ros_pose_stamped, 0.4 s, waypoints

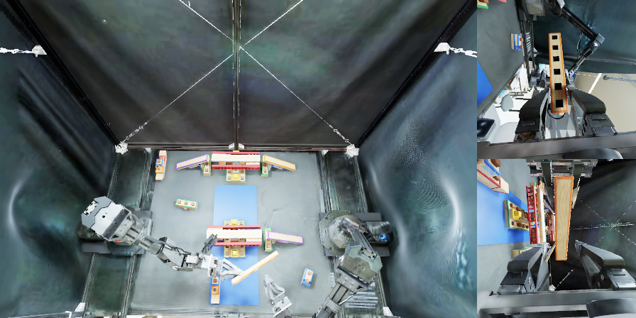R -196 -112 198, 84 54 -10, 15 -4 99, 53. L -179 -22 205, -13 -99 -3, 16 -5 99, 31. Camera -248 -11 1233, 45 0 -89, 1 -100 1
right_pose: {position: {x: -0.1959, y: -0.1124, z: 0.1975}, orientation: {x: 0.392, y: 0.630, z: 0.605, w: 0.287}}
right_gripper: {position: 0.0531}
left_pose: {position: {x: -0.1788, y: -0.0222, z: 0.2053}, orientation: {x: 0.717, y: 0.011, z: -0.103, w: 0.690}}
left_gripper: {position: 0.0311}

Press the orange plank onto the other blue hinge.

right_pose: {position: {x: -0.1938, y: -0.1125, z: 0.2006}, orientation: {x: 0.395, y: 0.627, z: 0.607, w: 0.286}}
right_gripper: {position: 0.0534}
left_pose: {position: {x: -0.1798, y: -0.0223, z: 0.2033}, orientation: {x: 0.717, y: 0.010, z: -0.103, w: 0.690}}
left_gripper: {position: 0.0000}
